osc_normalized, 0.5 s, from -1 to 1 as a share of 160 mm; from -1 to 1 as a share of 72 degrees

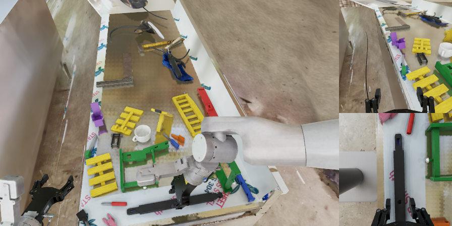R 366 19 62, 0 34 -94, 100 2 1, 35. L 458 359 91, 93 -20 -30, -21 -98 0, 70. Camera 121 71 694, 68 -10 -73, -15 -99 0

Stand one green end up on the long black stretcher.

[0.001, 0.047, -0.128, 0.000, 0.000, 0.000, -0.03, 0.000, 0.000, 0.000, 0.000, 0.000, 0.000, -1.00]
